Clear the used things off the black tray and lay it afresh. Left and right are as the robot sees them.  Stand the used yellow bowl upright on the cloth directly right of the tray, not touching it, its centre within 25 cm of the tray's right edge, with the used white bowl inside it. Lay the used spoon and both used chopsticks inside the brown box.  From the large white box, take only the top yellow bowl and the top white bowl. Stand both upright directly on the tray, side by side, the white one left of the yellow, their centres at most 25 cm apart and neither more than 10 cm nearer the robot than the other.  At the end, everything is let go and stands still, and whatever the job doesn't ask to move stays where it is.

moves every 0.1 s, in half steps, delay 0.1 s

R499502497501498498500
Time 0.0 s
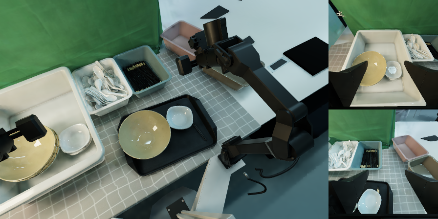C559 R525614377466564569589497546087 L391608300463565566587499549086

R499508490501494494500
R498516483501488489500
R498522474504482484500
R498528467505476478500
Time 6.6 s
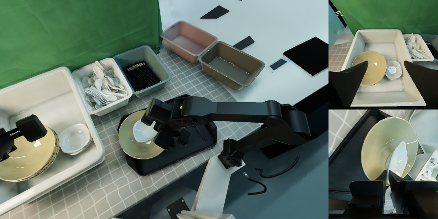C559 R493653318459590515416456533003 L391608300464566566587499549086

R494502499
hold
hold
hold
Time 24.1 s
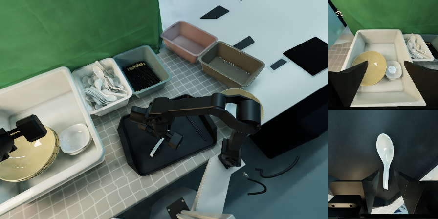C559 R494674316503600500585498448037 L391608300464566566587500549086

R500524500
R500524500
R498522499
R498526499
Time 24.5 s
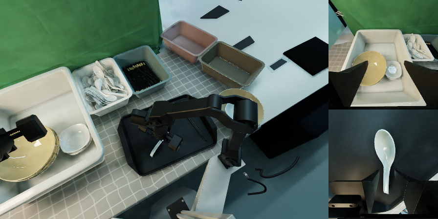C559 R494678316503600500585498447037 L391608300464566566587500549086

R500518500500502500495
R500506500500502500495
R499500502500500500495
R500500500500500500495
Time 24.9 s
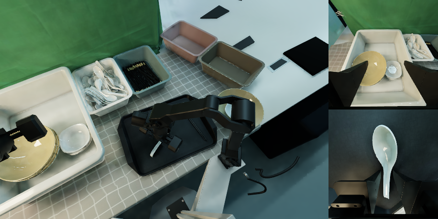C559 R494681316503600500585498447030 L391608300464566566587500549086

R498498499500500500495
R500498500500500500495
R500500500500500500495
R500500500500500500495
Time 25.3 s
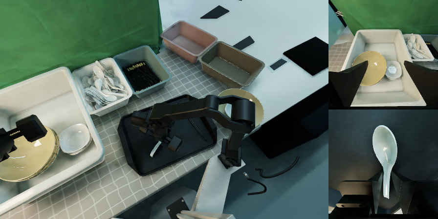C559 R494681316503600500585498447020 L391608300464566566587500549086

R500500500500500500495
R500500500500500500495
R500500500500500500495
R500500500500500500495
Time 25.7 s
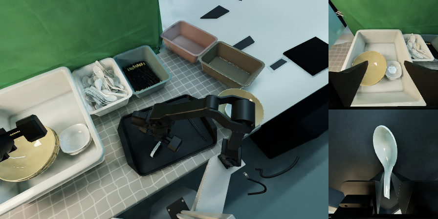C559 R494681316503600500585498447016 L391608300464566566587500549086

R500500500500500500495
R509464509500496500508
R516428516500492500500
R537414544504482500500
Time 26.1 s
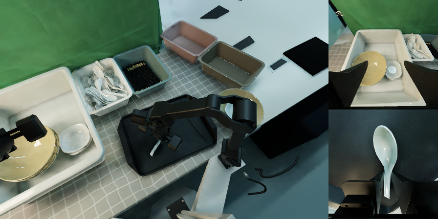C559 R494676317502600500585498448016 L391608300464566566587500549086

R555424562504474500500
R565428573504468500500
R568430572505468498500
R568430572505468498500
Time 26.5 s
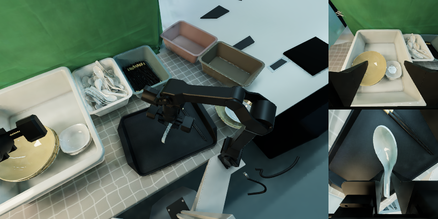C559 R505661329502600502593499464016 L391608300464566566587500549086

R565430573505466498500
R565430573505468498500
R564432570504468497500
R550446553504476497500
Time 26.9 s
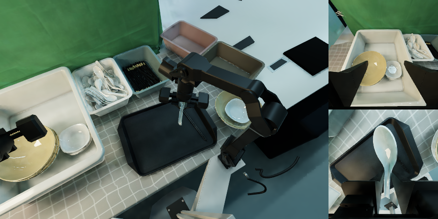C559 R519647343502600505599499486016 L391608300464566566587500549086

R534462537503482499500
R516484516501492498500
R506494506
hold
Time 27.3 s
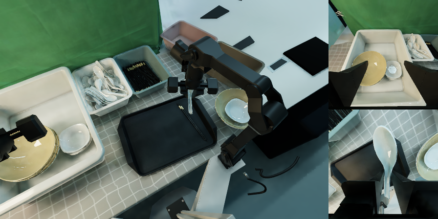C559 R525641350501600506600499496016 L391608300464566566587500549086

hold
hold
R501500507
R503498527502498501500
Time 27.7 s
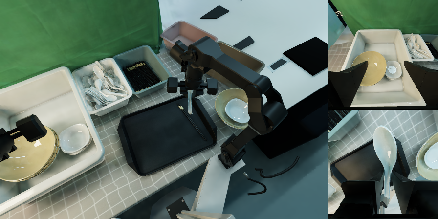C559 R525641350502600506600499496016 L391608300464566566587500549086

R511498554504496500500
R521498581507494499500
R533500601508492498500
R550504620509492496500
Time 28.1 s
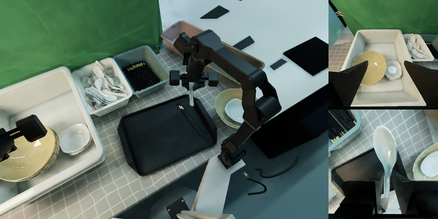C559 R527641359501600508600499498016 L391608300464566566587500549086

R569508630511490492500
R592512636512490491500
R614516637510490490500
R636520631510490487500
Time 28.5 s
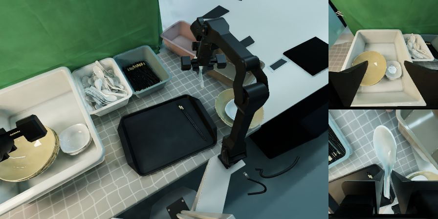C559 R543643388505599516600494505016 L391608300464566566587500549086

R652524617509490484500
R662528599507492483500
R665528578504492484500
R660530562502494485500
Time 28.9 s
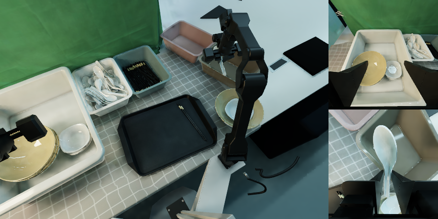C559 R574649410512597522598485511016 L391608300464566566587500549086

R648526543501494487500
R625524526500494488500
R592518515500496491500
R553512507501498494500
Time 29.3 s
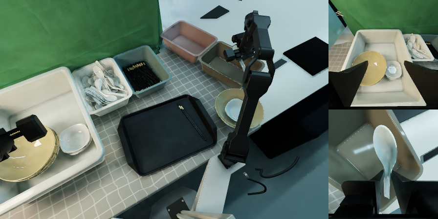C559 R602655417519595523596477515016 L391608300464566566587500549086

R521504503
R504500500
hold
hold
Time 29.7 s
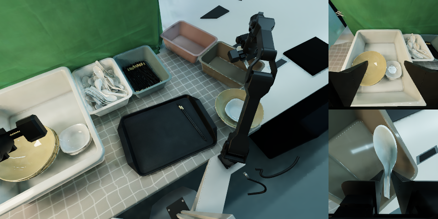C559 R607657418521595523596475516016 L391608300464566566587500549086

hold
R500510500497500501500
R500524500495500502500
R500532500492500502500
R500534500492500502500
R500520500
R500518500497500501500
